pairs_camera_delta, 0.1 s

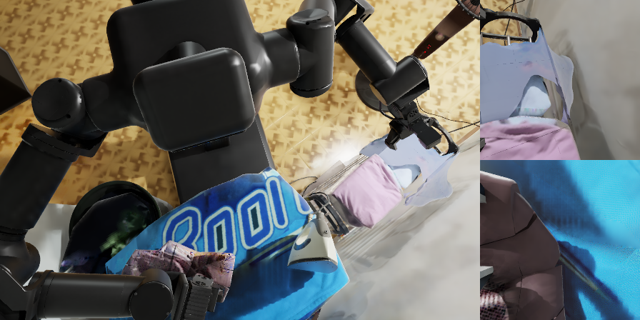R -94 345 800, -1 21 98, -97 -24 4, 61. L 576 -68 983, 54 45 71, -79 56 25, 106. Camera 938, 0 -20 -98

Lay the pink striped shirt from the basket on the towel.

R: position x=+20 y=+8 z=+3 rotation rx=+0.3 ry=-0.5 rz=+0.2 grip=-40 | L: position x=+0 y=+0 z=+0 grip=-1
